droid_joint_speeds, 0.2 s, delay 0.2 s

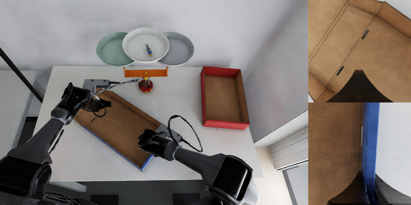R joints 55 109 -71 -12 60 97, 217 -32 45, 14 -10 -99, -57 -82 1, 9. L joints -14 93 -71 1 49 -14, 371 215 122, 32 -1 -95, 0 -100 1, 0. Camera -3 1 850, 48 -3 -87, 1 -100 3

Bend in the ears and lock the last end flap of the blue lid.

[-0.42, -0.28, 0.42, 0.00, -0.35, -1.02, 1.00, 0.00, 0.00, 0.00, -0.01, -0.01, 0.01, 1.00]
